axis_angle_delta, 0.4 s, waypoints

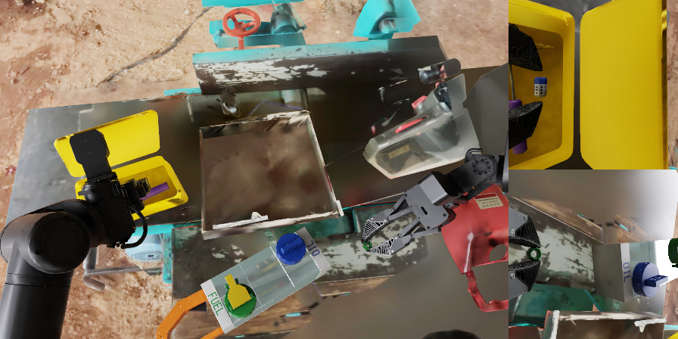R 269 -281 15, 6 71 -71, 100 -9 0, 16. L 612 103 28, 59 -8 -80, -12 -99 1, 40. Camera 173 34 757, 42 -23 -88, -48 -88 0

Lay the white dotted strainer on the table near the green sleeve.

right position: 0.0 0.0 0.0; rotation: -0.25 0.88 -0.40 0.2; gripper: 0.0
left position: 0.4 -0.1 -0.7; rotation: 0.70 0.58 -0.41 0.2; gripper: 4.1
